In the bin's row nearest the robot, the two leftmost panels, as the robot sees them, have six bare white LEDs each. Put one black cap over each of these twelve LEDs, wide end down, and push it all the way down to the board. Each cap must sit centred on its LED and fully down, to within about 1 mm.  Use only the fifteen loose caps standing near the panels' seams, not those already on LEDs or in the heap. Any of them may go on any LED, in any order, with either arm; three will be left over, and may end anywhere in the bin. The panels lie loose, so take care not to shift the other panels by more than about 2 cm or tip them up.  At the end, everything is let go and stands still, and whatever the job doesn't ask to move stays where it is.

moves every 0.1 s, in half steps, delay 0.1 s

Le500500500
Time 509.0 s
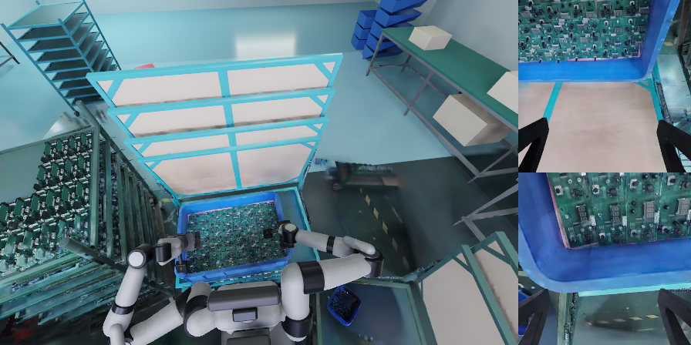C552 R526770349501600503493497600089e584683299 L418721334495583556400501491089e385716245

L496500504500498496500e500502502
L493498507499498494500e500502504
L491494511499498490500e497502508
L487490515501496488500e497504510
L484490519501494486500e497506510
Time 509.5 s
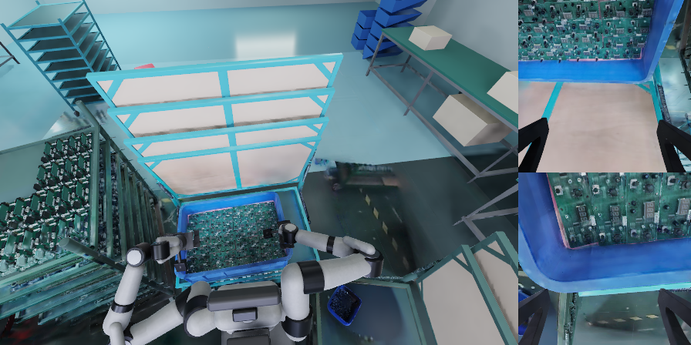C552 R526770349501600503493497600089e584683299 L417721335498584555401505490089e384717246

L482490521500494482500e497506512
L480488524500494478500e497506516
L480488528500492476500e497508516
L477488530500492474500e496508520
L475488534500492472500e496508522
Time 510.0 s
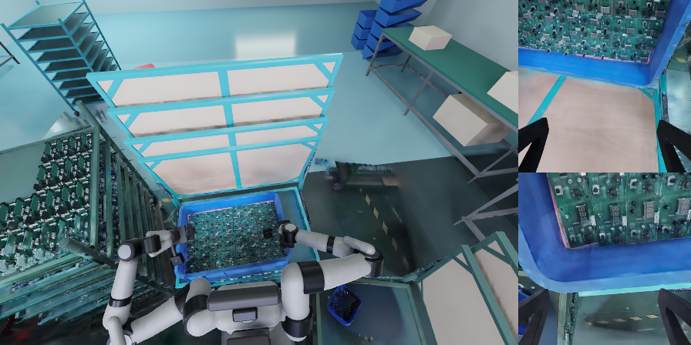C552 R526770349501600503493497600089e584683299 L413720340510584553403521485089e383718250

L475490536500492472500e496508524
L475492538499492470500e496508528
L477494540497492468500e496508530
L478498542497492468500e495508532
L482500545495494467500e497506534
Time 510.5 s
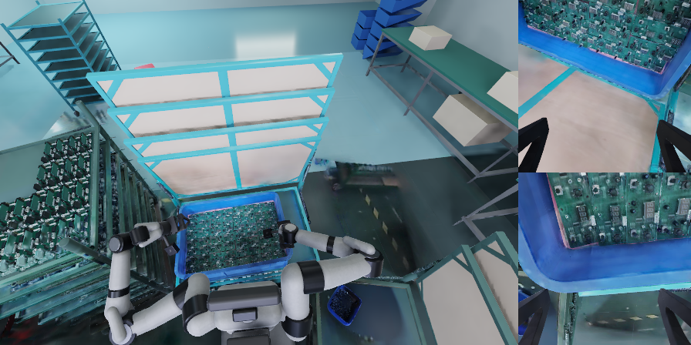C552 R526770349501600503493497600089e584683299 L407720349528581551413544478089e382720256

L486504547493494465500e497506536
L490506547493494465500e499504538
L496512548491496467500e499504538
L502518548489496469500e501502540
L508520547489498469500e502500542
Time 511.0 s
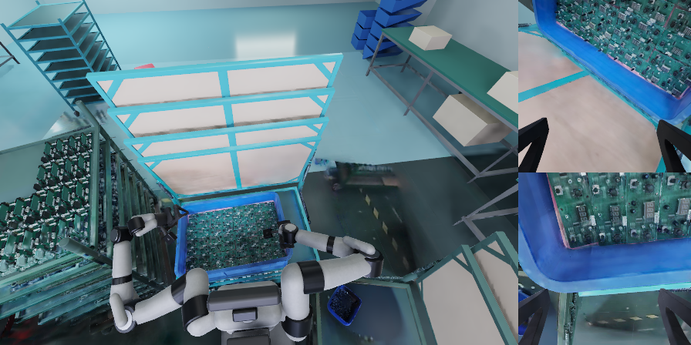C552 R526770349501600503493497600089e584683299 L405725360550575544430564470089e382721265

L518520546486500471500e502498544
L524528546484500473500e504494547
L533530543482502474500e504492547
L539532539482502476500e506490547
L547536534480504480500e508488547
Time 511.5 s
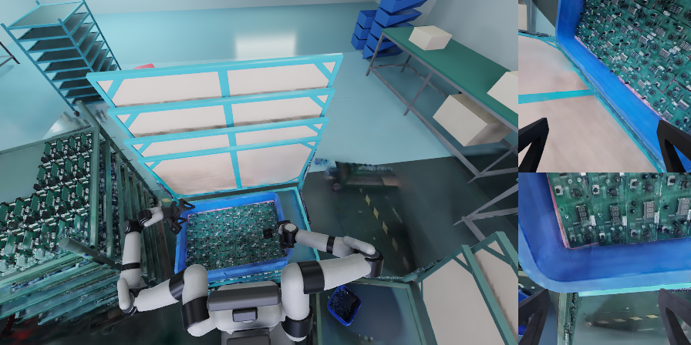C552 R526770349501600503493497600089e584683299 L411734369567567532446574459089e383720276

L552538528479506484500e510484547
L554540525477506486500e510480547
L557540517477508490500e512478545
L555542511476508494500e514476543
L556544503478508498500e515474541
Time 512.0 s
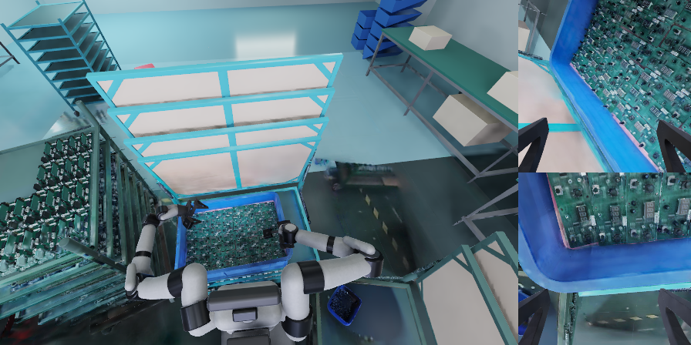C552 R526770349501600503493497600089e584683299 L425747373577563512451569447089e385716287

L553546494478508500500e515472539
L547548488476510504500e517472538
L538548483477510508500e517470538
L532546479479510512500e517468534
L522546472479510514500e516468527
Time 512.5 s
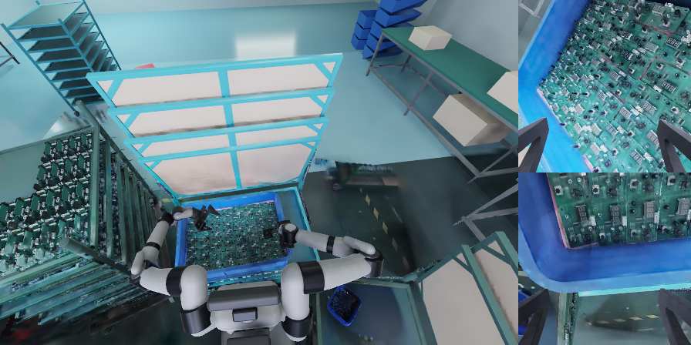C552 R526770349501600503493497600089e584683299 L437762368575565490444554437089e389710295

L514544471481508516500e516468525
L505544468482508519500e516466523
L495542467484506519500e516466521
L485536469486506521500e514468519
L478532470486506521500e515470515
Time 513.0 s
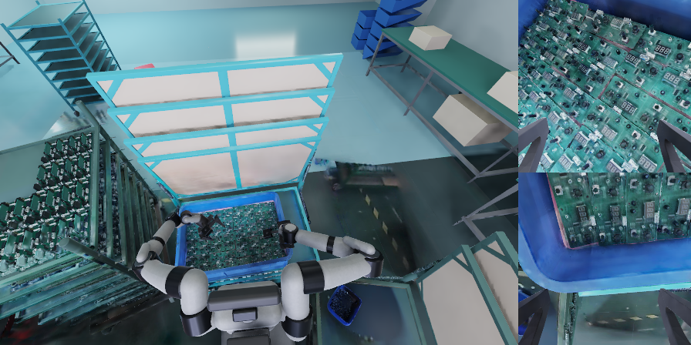C552 R526770349501600503493497600089e584683299 L439775358563572471432533434089e393703301

L474528474488506521500e515472515
L470526473490504521500e513472513
L466522475492504521500e511472509
L463516481492504521500e511476509
L463512485495502518500e511480509
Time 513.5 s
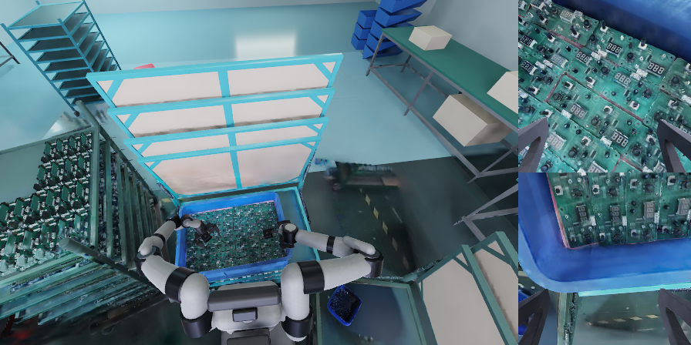C552 R526770349501600503493497600089e584683299 L432782349548578460425513436089e396696304

L467510487495502516500e509482507
L471508490497502514500e508486505
L477504492499502512500e506488504
L482504495499502510500e506490502
L488502501e504496502
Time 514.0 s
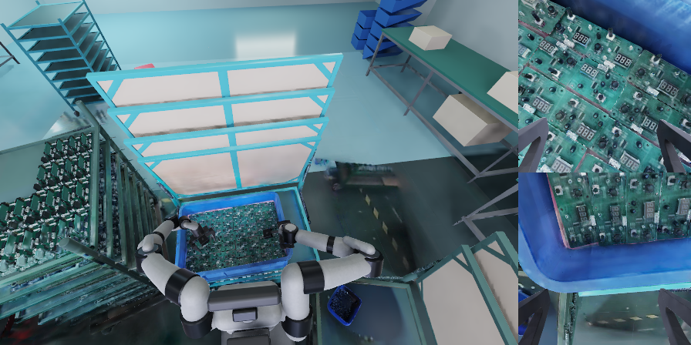C552 R526770349501600503493497600089e584683299 L425785344537581455422501437089e397692305

L494502503e502500502
hold
hold
hold
hold
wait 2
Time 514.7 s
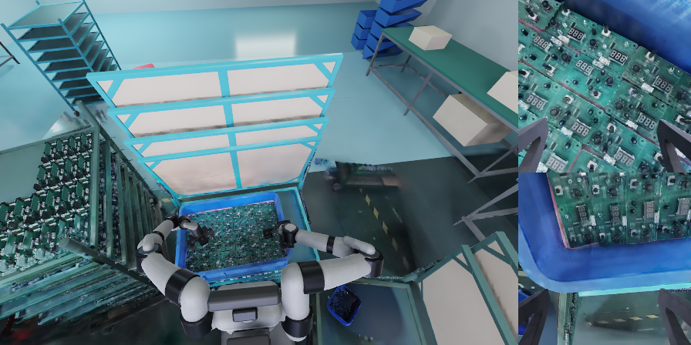C552 R526770349501600503493497600089e584683299 L423785345536582455422500437089e398692305

hold
R506496501 L500500500500500500460
R512494501 L500500500500500500460
R526488502 L506500502500500500460
R536478503 L510502503502500500460
R546472506e501448464 L514520505502500500471
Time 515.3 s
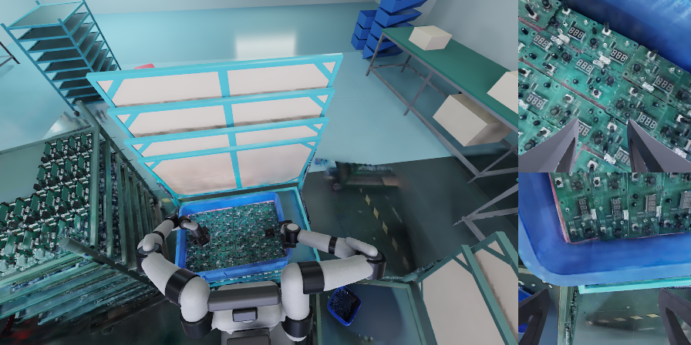C552 R530769349502600503493497600089e585681296 L424785345536582456422500437032e398693305

R546472504e497448464 L514538503502500500487
R547472510 L514558499
R547472512 L508566497
R548474506 L506552497
R550472506 L509536493
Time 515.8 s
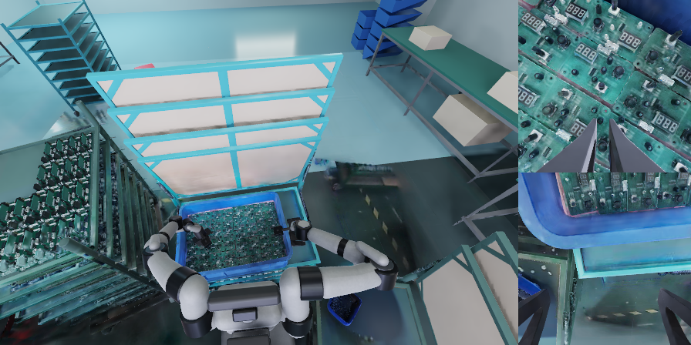C552 R540763350501600503492497600089e586671288 L425796346534583457423499437010e400698308

R546474506 L508516497
R540478503 L504504498
R530484503 L504500496
R526484502 L502500496
R522486502
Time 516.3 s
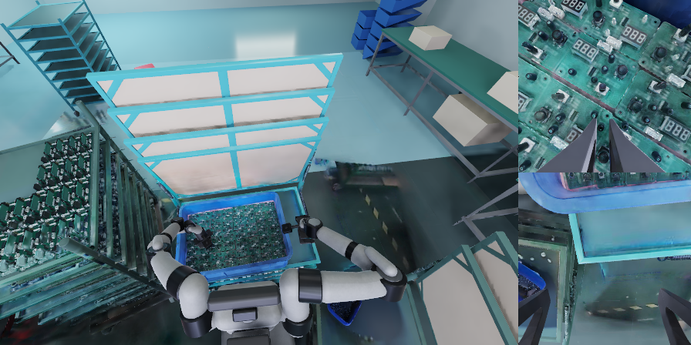C552 R549758351502600503493497600089e586666281 L425799346535583457423499437010e401702309

R520488504
R516490503
R512490501e491488491
R508492501e491488493
R507488507
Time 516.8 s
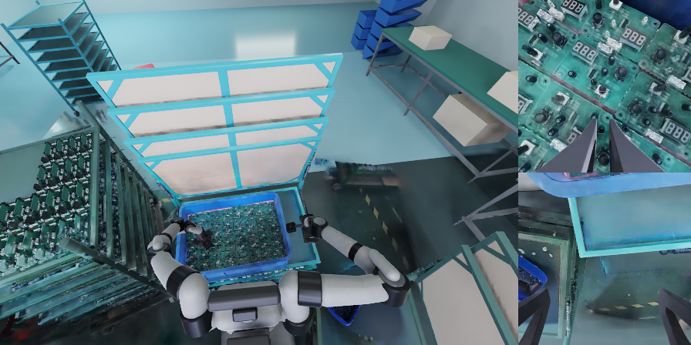C552 R554757350502600502494498600089e585664278 L426799345535583456422500437010e401702309

R499486512
R506492504
R504494502
R504494502
R500496502
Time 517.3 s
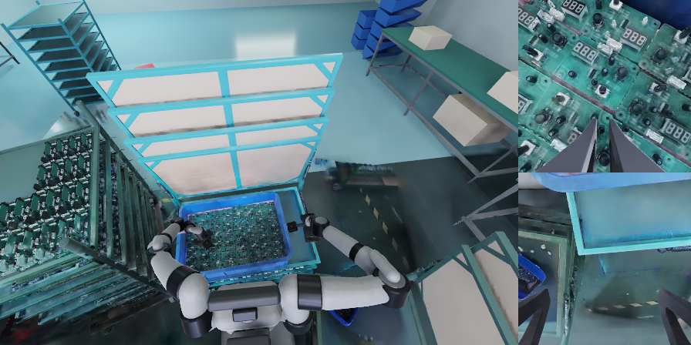C552 R555756351502600503493497600089e585663277 L426799345535583456422500437010e401702309

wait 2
L502502502
L502506502
L502506500
L502508498
L502508500
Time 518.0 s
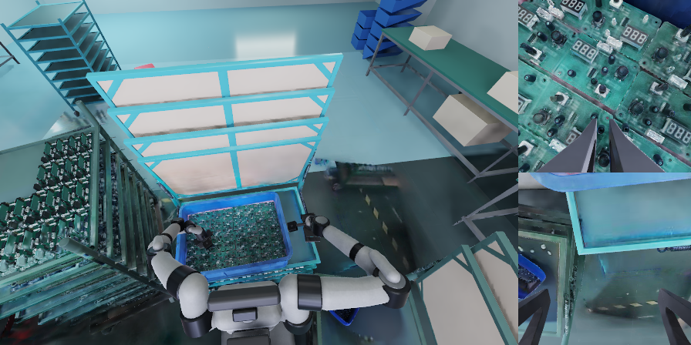C552 R555755352502600503493497600089e585663277 L426800345535583456422500437010e402703309

L502510500
L502506500
hold
hold
hold
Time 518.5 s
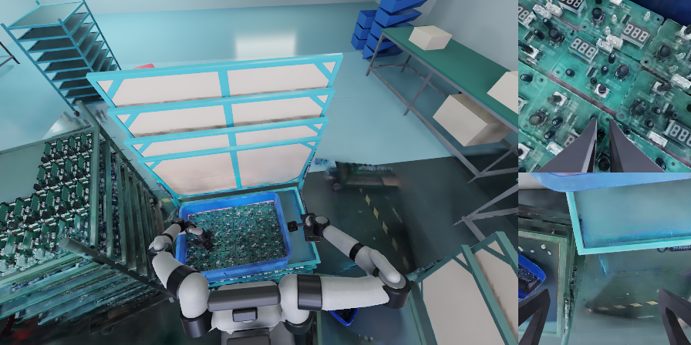C552 R555755352502600503493497600089e585663277 L426801345535583456422500437010e402704309

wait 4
L500500502500500500495
L500500500500500500495
hold
hold
hold
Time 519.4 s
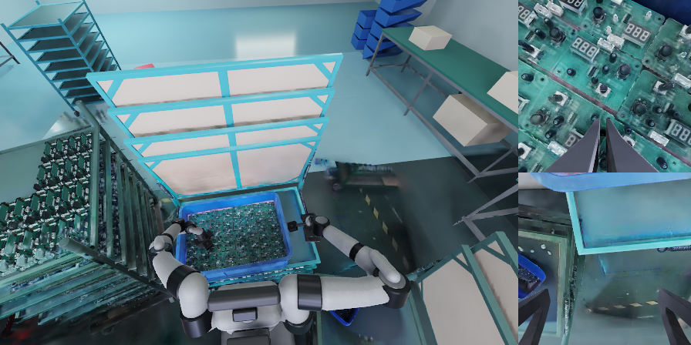C552 R555755352502600503493497600089e585663277 L426801345535583456422500437005e402703309

hold
L498488500500500500506
L498476500
L512464495500508502500
L523460486500518504500
L546472478500522504500
L558486477500522502500
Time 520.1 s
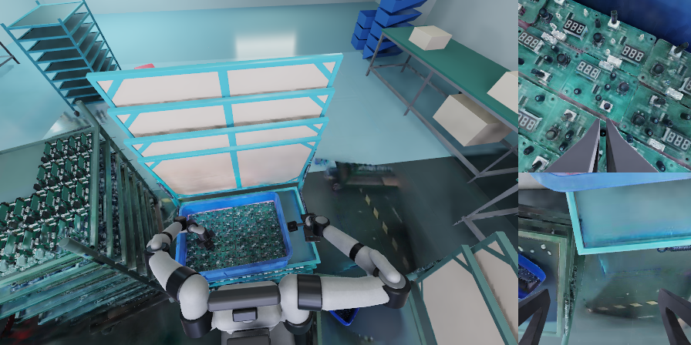C552 R555755352502600503493497600089e585663277 L430796343532583454418500443005e401699308

L559496471500522502500
L561500471502522502500
L567498471502522502500
L562496473500520502500
L537498485500512502500
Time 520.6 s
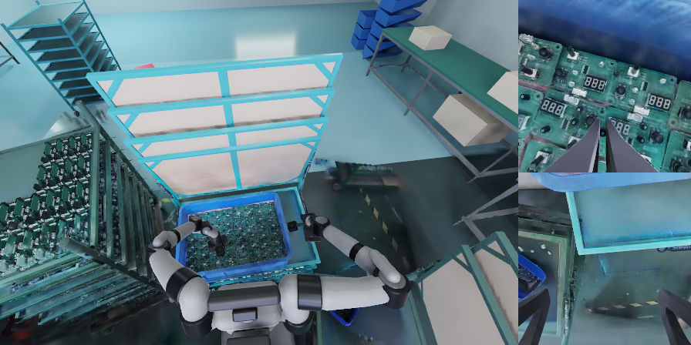C552 R555755352502600503493497600089e585663277 L446795335522583448409499459005e403696310

L527502488500512502500
L525504486500514504500
L526504482500516504500
L529502486500516502500
L517502491500512504500
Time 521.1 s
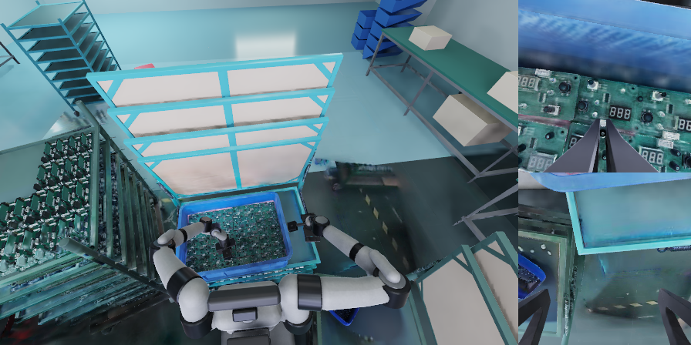C552 R555755352502600503493497600089e585663277 L454795331517582446405499469005e405696312

L509502493500506504500
L504506494500504502500
L500510498500504502500
L502512498
L502514496500504502500
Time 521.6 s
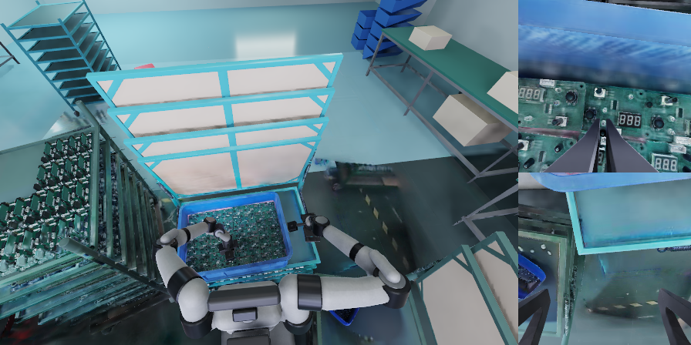C552 R555755352502600503493497600089e585663277 L457796330513583445404498474005e407697313

L500510498
L500508498
L500510498
L498508498
L500504498
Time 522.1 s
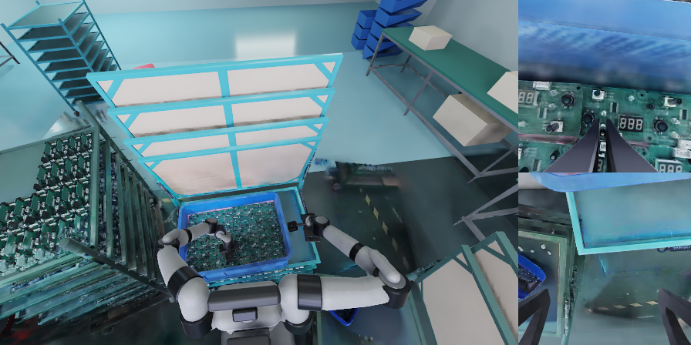C552 R555755352502600503493497600089e585663277 L456799329511583445403497475005e408699314

hold
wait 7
L502506502
L504508502
L504506500
hold
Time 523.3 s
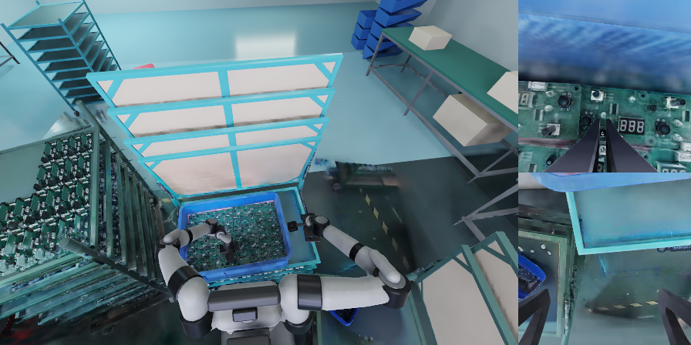C552 R555755352502600503493497600089e585663277 L457800329511582444403496476005e408700314

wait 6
L498502500
L500504500
L500504500
L500506500
L500506500
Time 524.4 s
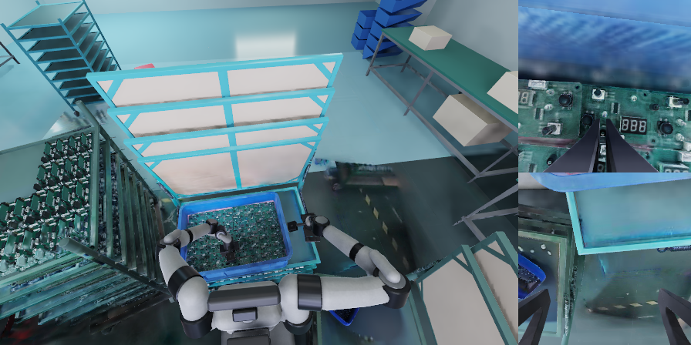C552 R555755352502600503493497600089e585663277 L457801329511583445403496475005e409701314

L500508498
L502508496
L502510496
L498510496
L497510494
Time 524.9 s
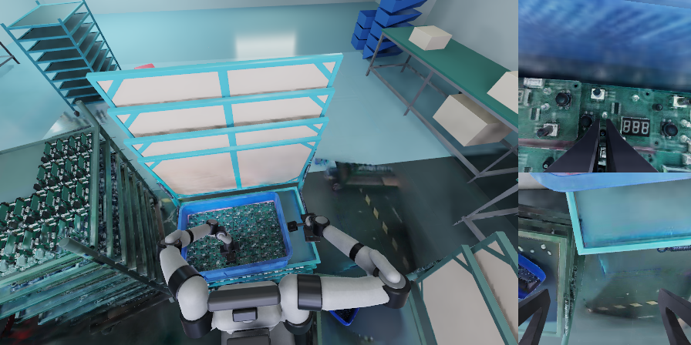C552 R555755352502600503493497600089e585663277 L457803329511583445403496475005e409702314

L497506494
L497506494
L497506494
L499506494
L498504496
L496504496
L497504494
L497506494
L497504494
L498504496
L497506494
L495510492
L495512492
L495512492
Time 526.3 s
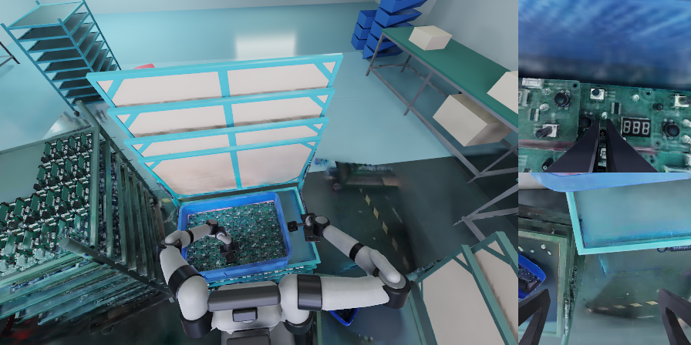C552 R555755352502600503493497600089e585663277 L457803329512583445403498476005e409702314

L491514491
L491514491
L491514491
L491514491
L493514491
L491514491
L491514491
L491514491
L491514491
L491514491
L496504498498500502514
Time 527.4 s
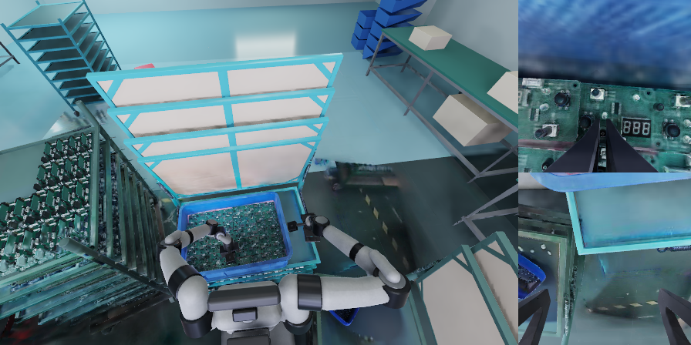C552 R555755352502600503493497600089e585663277 L457803329513583445403499476005e409703314

L502494504498500502506
L502492502
L502494502
L500496502
L500496502
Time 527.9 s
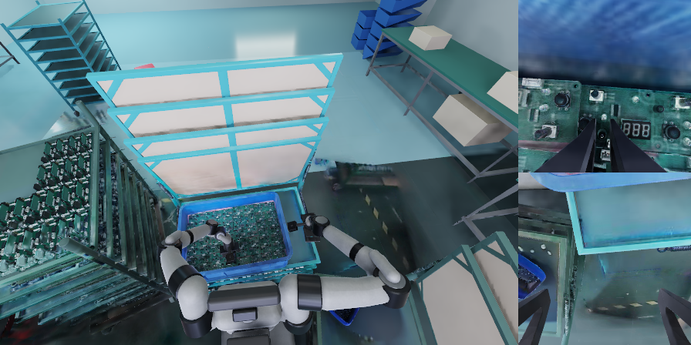C552 R555755352502600503493497600089e585663277 L457804329513582444403498476011e409703314

L498496502
L498496502
L500484502
L500472500
L487472491
L467480481
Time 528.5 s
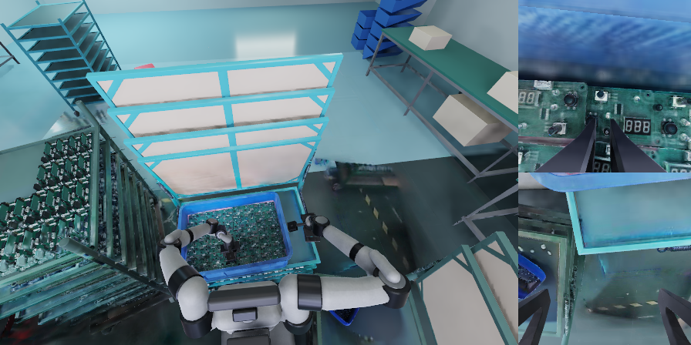C552 R555755352502600503493497600089e585663277 L457800329512582445403499477011e409701314

L458492474498496502500
L464498477
L473500482
L479498482498500498500
L483498487
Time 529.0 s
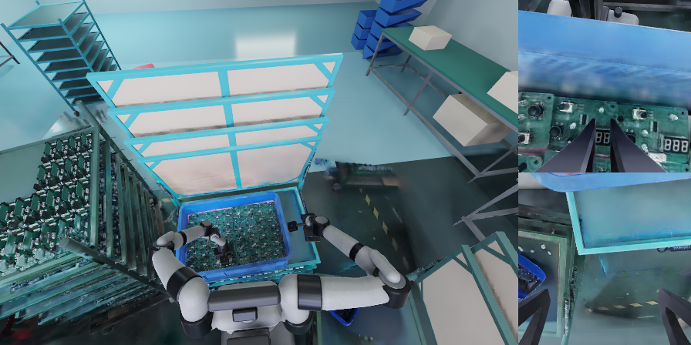C552 R555755352502600503493497600089e585663277 L450798325512582444403497475011e404697311

L485500489
L487500489
L491502491502502496500
L493506493506502495500
L493508493506502495500
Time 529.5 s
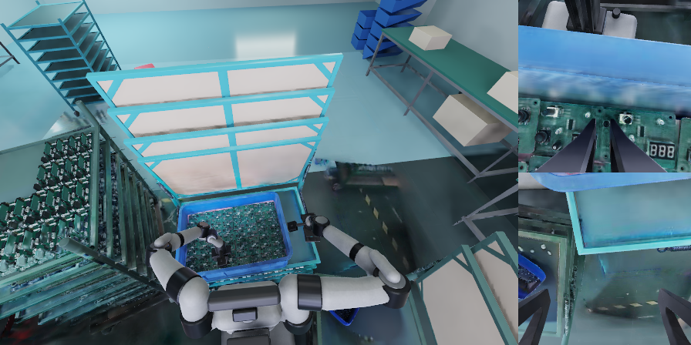C552 R555755352502600503493497600089e585663277 L447799323513582444403499475011e402696309

L499508494
L501508494
L502504494
L502502496
L502502496
